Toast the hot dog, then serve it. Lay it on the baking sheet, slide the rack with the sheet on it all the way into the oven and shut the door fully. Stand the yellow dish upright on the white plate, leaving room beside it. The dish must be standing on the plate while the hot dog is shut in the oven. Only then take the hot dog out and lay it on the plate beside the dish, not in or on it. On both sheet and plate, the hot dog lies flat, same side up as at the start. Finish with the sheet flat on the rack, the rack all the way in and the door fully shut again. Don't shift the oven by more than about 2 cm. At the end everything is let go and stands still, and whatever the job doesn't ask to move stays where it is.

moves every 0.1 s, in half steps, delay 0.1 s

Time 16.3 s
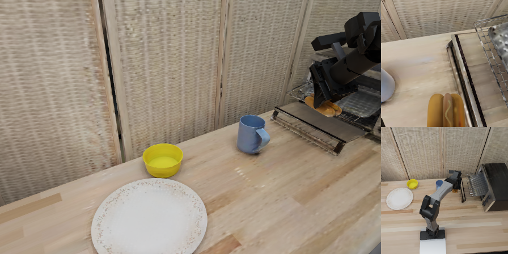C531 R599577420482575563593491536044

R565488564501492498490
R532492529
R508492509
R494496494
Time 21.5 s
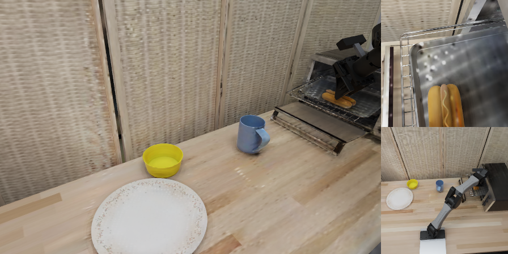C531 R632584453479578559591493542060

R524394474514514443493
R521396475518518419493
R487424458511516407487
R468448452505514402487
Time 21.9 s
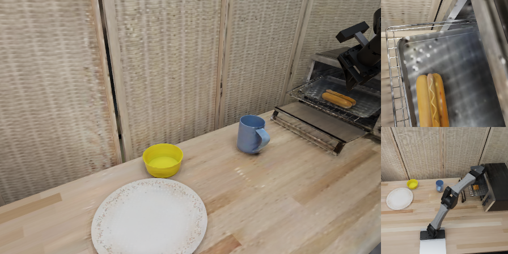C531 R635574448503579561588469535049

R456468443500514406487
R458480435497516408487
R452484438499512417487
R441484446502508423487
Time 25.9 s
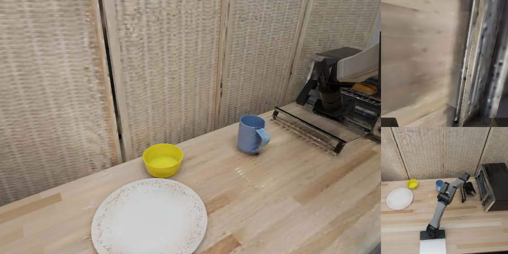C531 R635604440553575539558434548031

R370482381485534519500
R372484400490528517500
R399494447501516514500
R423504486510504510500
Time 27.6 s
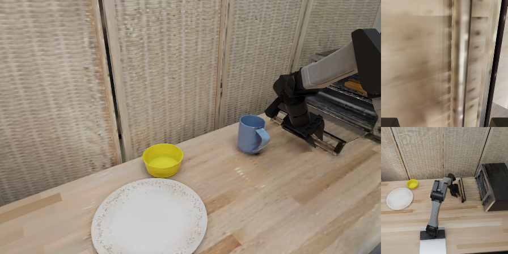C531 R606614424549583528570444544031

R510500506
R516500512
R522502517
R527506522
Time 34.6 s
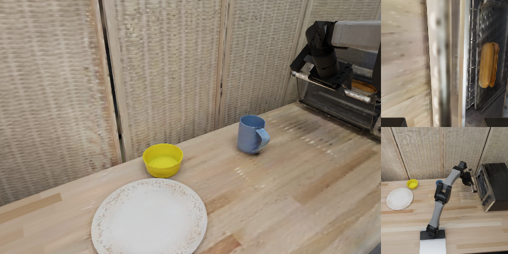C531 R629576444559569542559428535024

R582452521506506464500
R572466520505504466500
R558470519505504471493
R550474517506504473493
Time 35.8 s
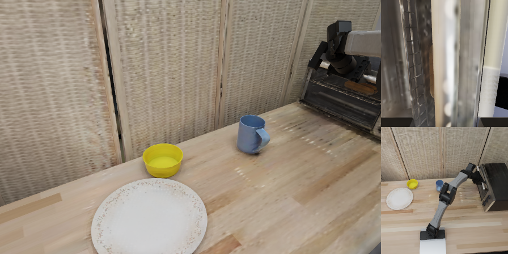C531 R649571455571551548543414527017

R498492483497506494500
R499492481497506494500
R501492482496506495500
R501492482495504497500
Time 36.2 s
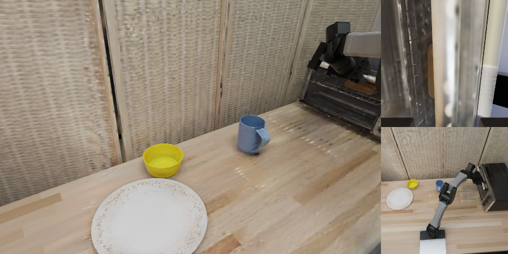C531 R649571455573549548542413526017

R500494484494502499500
R500494484494502499500
R502494485494502499500
R501494487
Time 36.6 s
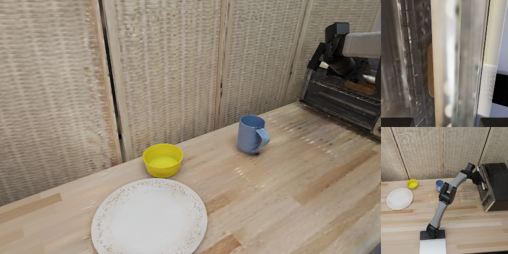C531 R649571454574548547541412525017

R500494488
R500494488
R501494489
R505494491
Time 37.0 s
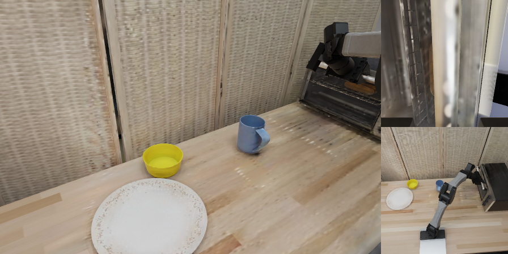C531 R648571454574549547542413526017

R507494492
R506494494
R506494494
R507494495
R507494495
R507494495
R507494495
R507494495
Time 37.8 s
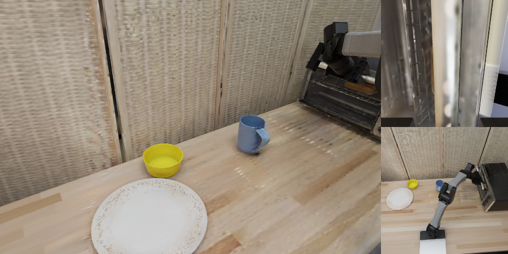C531 R647571453573550547542413526017

R507494495
R506494497498500499522
R506494497498500499521
R502496504504500500514
R485506531518496508500
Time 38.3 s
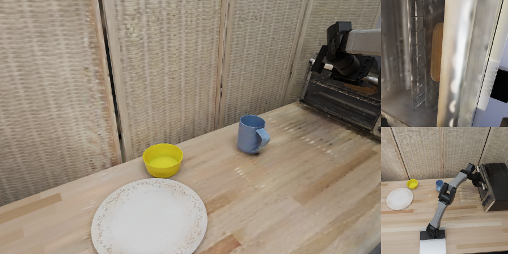C531 R651569448577551539539414534040

R474512543522492510500
R470512545522492510500
R474510543520492509500
R481510538518494508500
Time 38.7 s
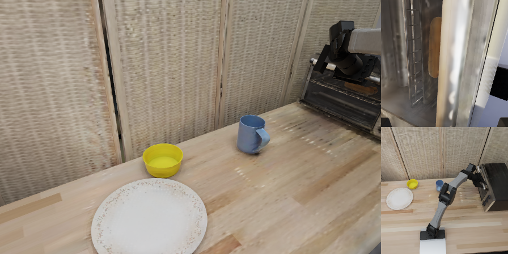C531 R651569448576551540540414533038

R473506503511500509500
R462502469502508508500
R427508434494508522500
R396502407491506536500
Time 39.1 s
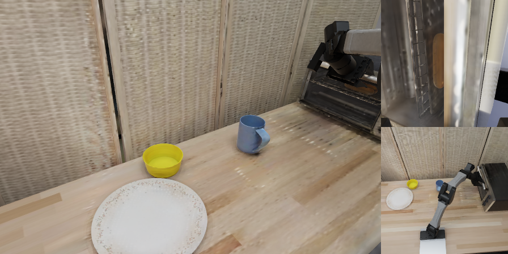C531 R646571450574552544544414527038

R356502384491504564500
R332506371492504587500
R327498375497502595500
R331490380499500596500
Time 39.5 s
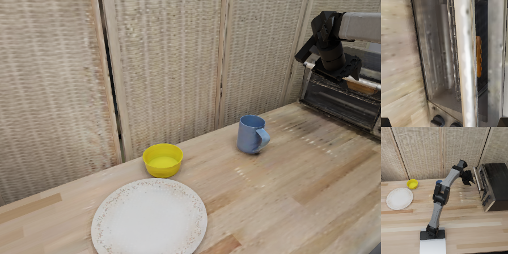C531 R624570438555571545567431528038

R338484392502498591500
R339480402505496588500
R341484412504492583500
R341484419505490576500
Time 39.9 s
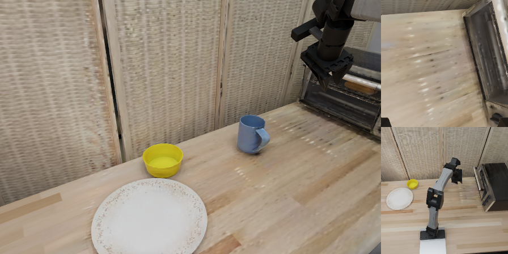C531 R600566424518585550590465527038

R343490432506484567500
R342494443507482561500
R341502456509476553500
R342504466510474547500
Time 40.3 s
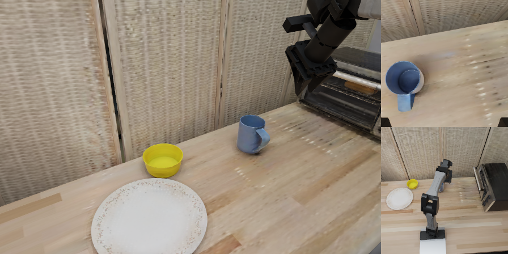C531 R576566412485585551594495535038

R345516474511470538500
R347522482509468533500
R347532487509464526500
R348538492507460520500
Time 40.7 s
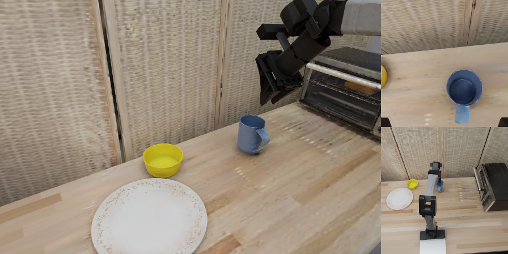C531 R550571405461579547585511551038

R346556496503458515500
R348572492499458511500
R359572489496460507500
R365560491498462508500
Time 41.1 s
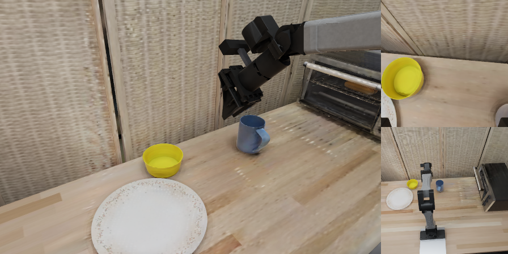C531 R525582401446577535570518569038

R399536500502474505500
R430524506503482502500
R466508511504492500500
R487500515505496498500
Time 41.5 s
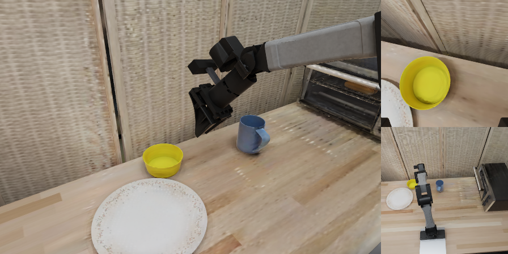C531 R509591398441577523560523577038

R497496514505498498500
R498496512505498498500
R499498511
R500500512
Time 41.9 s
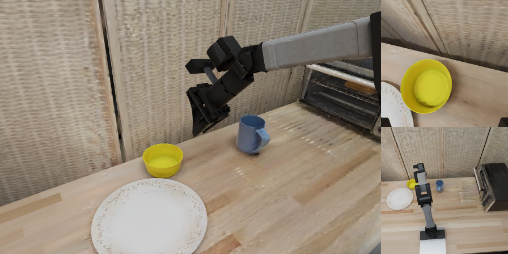C531 R508590399440577524560523577038

R501500510
R503502506
R505504503
R505504503
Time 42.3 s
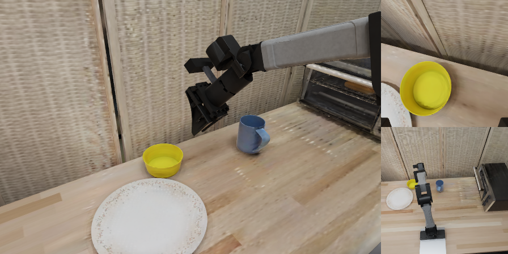C531 R508590400440576524558521578038

R503504502
R503502502
hold
hold
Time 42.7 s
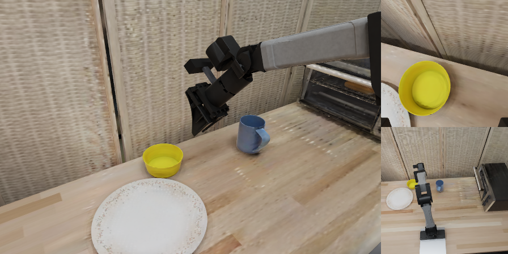C531 R508591400441577524559521578038

hold
R537492500499514493493
R572486499500528484493
R619460489503544479487
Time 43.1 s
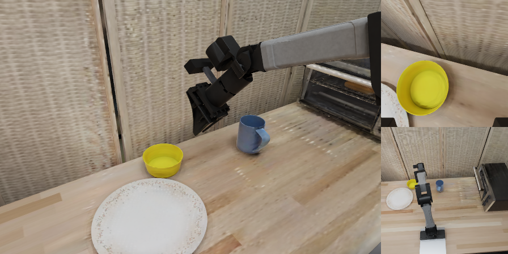C531 R509591401443578526561519577031

R660432480504554477487
R683408477509556475487
R687400477512554475500
R690416481515548465500
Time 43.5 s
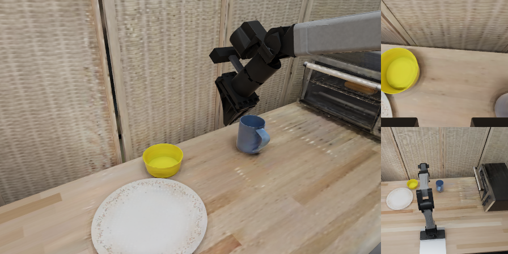C531 R531580399459581541578509562013

R695434484512542454500
R699448505513536441500
R700446524516530431500
R689440552522524421500
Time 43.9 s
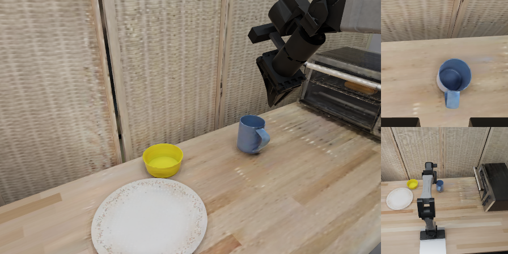C531 R558568401486583555589487543012

R679436569525518415500
R661450584522516412500
R649466593517514409500
R638472601517514409500
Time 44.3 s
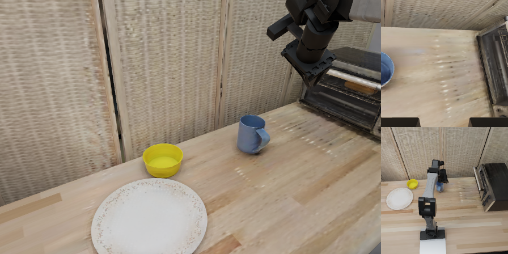C531 R584560412524574563580448530012

R632464604521514411500
R629456601523516414500
R627460592523518414500
R621488578513516425500
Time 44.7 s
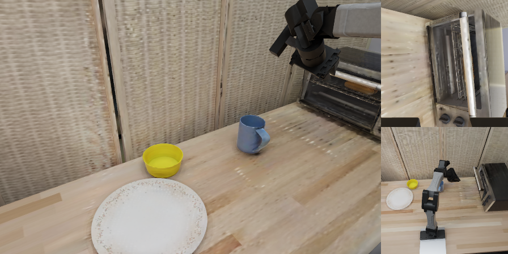C531 R604558427556552565552417522012

R612512566505512434500
R594534553499506461500
R577548546495500484500
R563542531495502497500
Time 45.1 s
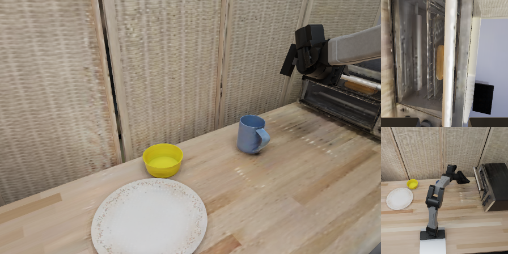C531 R621564437572534560527406522012

R556540518495502504500
R533526511
R514510512
R500500512505496503500
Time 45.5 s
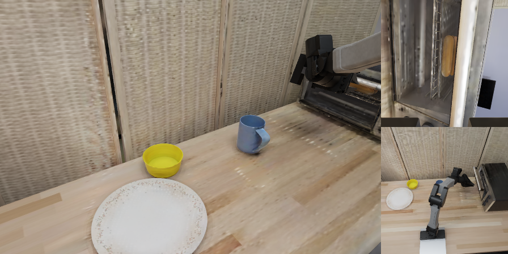C531 R630570439575537555527407525012

R496496511505496503500
R496496511505496503500
R496498511505496503500
R497498510505496503500
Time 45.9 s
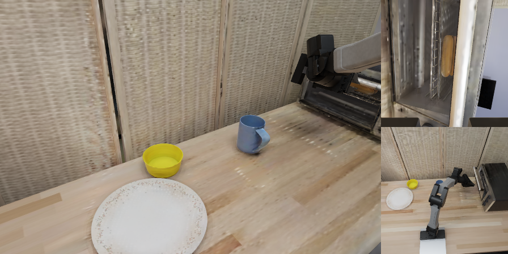C531 R631570439575537555527407525012

R497500505
hold
hold
hold
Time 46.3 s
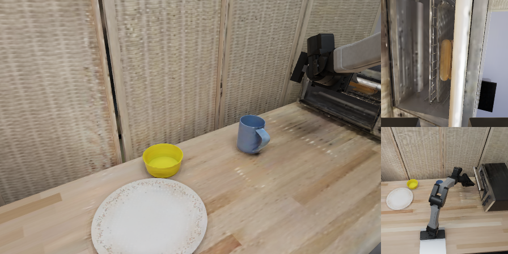C531 R630570440573536558528407523012

R502502497
R500502496
R500502496
R499502497
R502504497
R502502497
R500502496
R508502507496498500500
R517498514496496500500
R524494523496496500500
R533490528
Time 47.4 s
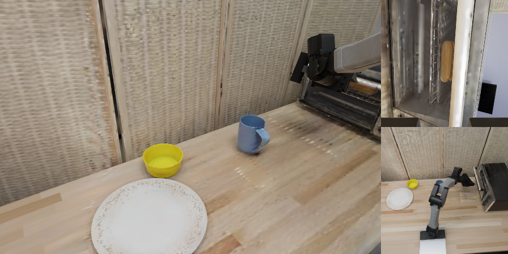C531 R631570441572537558528407524012

R536488530
R534486529
R533488528
R533490528
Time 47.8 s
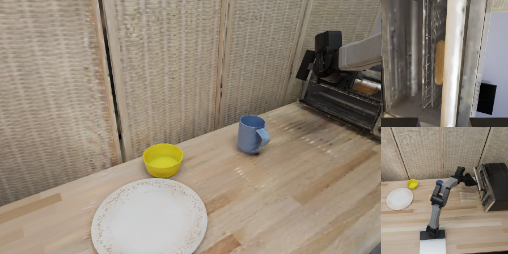C531 R636569444573537558528407524012

R533492528
R532494525
R532494520497502501500
R531496518
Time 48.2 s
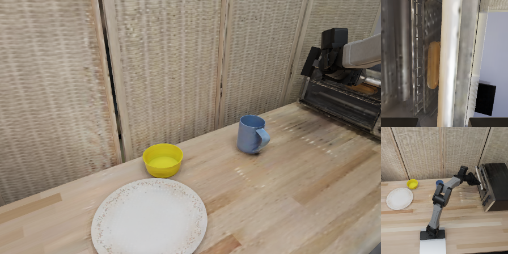C531 R641567448573537558528407524012

R515494502500506500500
R499494486500508500500
R470490467498508499500
R451486449498510499500
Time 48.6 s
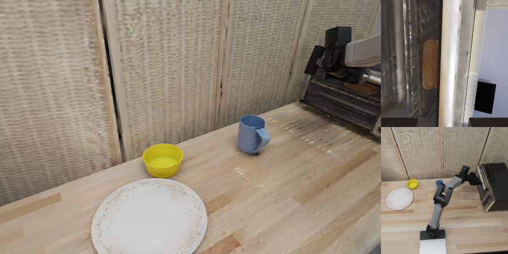C531 R644567448574536557528407523012

R435478452498502499500
R432462462502496501500
R459456475506500501500
R487464479507504499500
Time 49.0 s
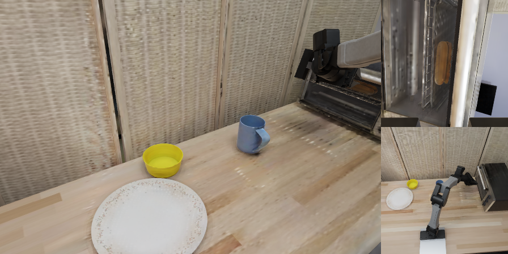C531 R634567444572538558527408527012

R501476482504506500500
R504484484503506499500
R503482486503506499500
R503482486503506499500
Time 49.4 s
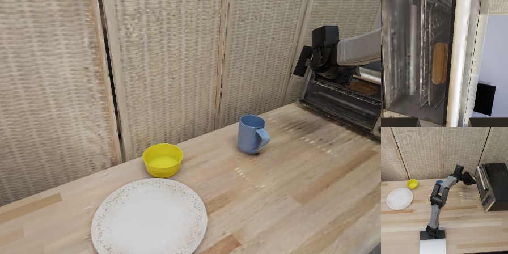C531 R633566443572537558527407525012

R502482488
R500484491
R500488496
R498496499
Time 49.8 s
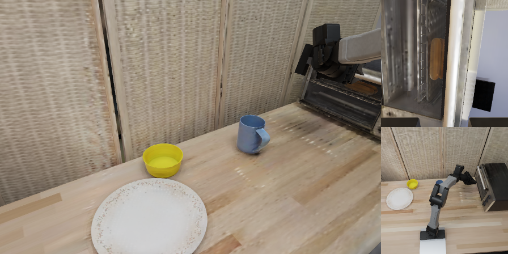C531 R633564442574537557528407524012

hold
hold
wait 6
R470538464489502528528
R442576424476506555528
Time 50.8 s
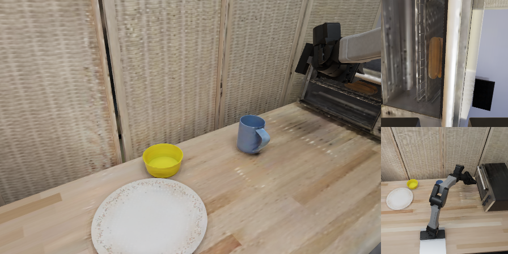C531 R633564441574537556529407524018

R400568396475508580516
R369538382481510595500
R353500394492510599500
R344482405500508598500
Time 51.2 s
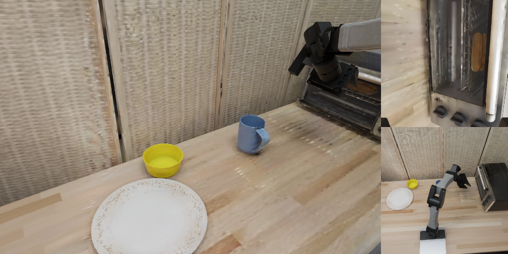C531 R619571429558565550557424531039

R344478419502504598500
R343482428501502597500
R337482438501496595500
R334478445502492593500
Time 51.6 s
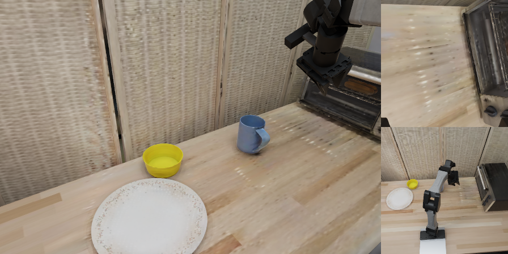C531 R597566418525582552585456528039

R327480453505484585500
R327486457504480578500
R328506463502474565500
R328518474502470558500
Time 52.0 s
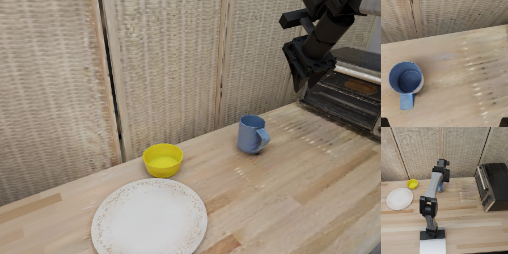C531 R573562409489583555593489534039

R333530482503464548500
R335534487503462539500
R337542491504458530500
R336552497502454524500
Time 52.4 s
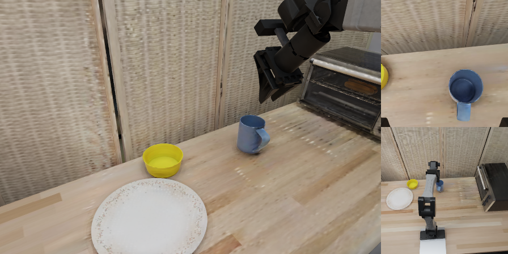C531 R549568403463579549586508551039

R338574498498454520500
R343588494494452515500
R355588489493454512500
R362582489494456510500
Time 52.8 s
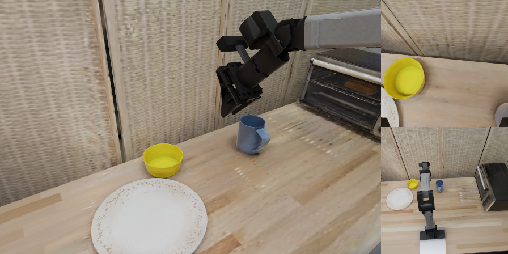C531 R525579400448577536571516569039

R395558498495468509500
R421536506499480506500
R454512513502490505500
R473502515504494505500
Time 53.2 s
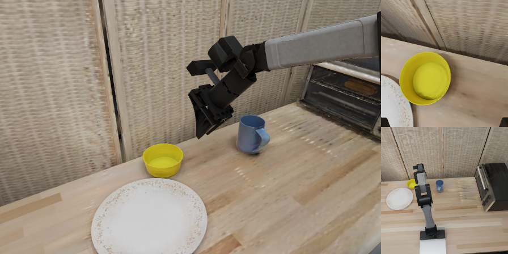C531 R510591397443579523560520577039

R483500513504496505500
R487504511502496504500
R487504511502496504500
R487504511502496504500
R488504509502496504500
